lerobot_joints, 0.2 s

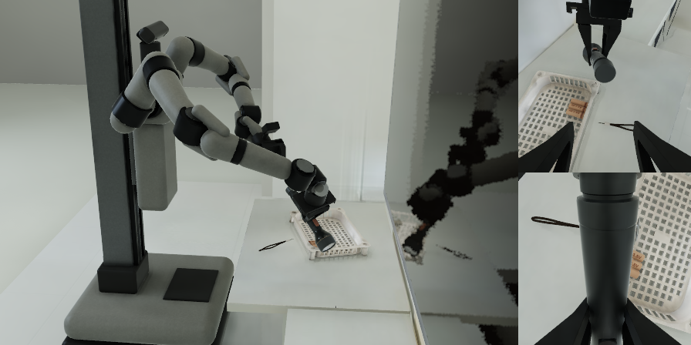R joints -54 47 -57 -65 6 -40 -74, 464 -196 131, -17 49 -85, 80 58 17, 22. L joints -55 52 -81 -130 55 14 14, 364 -59 217, 46 -73 -50, -86 -51 -4, 50. Camera 496 -1750 828, -10 93 -34, 99 11 0
{"right_j1.pos": -53.8, "right_j2.pos": 46.5, "right_j3.pos": -57.4, "right_j4.pos": -64.6, "right_j5.pos": 6.3, "right_j6.pos": -40.4, "right_j7.pos": -73.6, "right_grip.pos": 24, "left_j1.pos": -55.3, "left_j2.pos": 52.4, "left_j3.pos": -80.6, "left_j4.pos": -129.5, "left_j5.pos": 55.1, "left_j6.pos": 14.1, "left_j7.pos": 13.8, "left_grip.pos": 55}

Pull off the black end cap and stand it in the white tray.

{"right_j1.pos": -53.5, "right_j2.pos": 48.2, "right_j3.pos": -57.9, "right_j4.pos": -65.2, "right_j5.pos": 9.5, "right_j6.pos": -38.8, "right_j7.pos": -73.5, "right_grip.pos": 22, "left_j1.pos": -53.4, "left_j2.pos": 49.9, "left_j3.pos": -80.3, "left_j4.pos": -128.5, "left_j5.pos": 54.4, "left_j6.pos": 12.1, "left_j7.pos": 16.4, "left_grip.pos": 55}
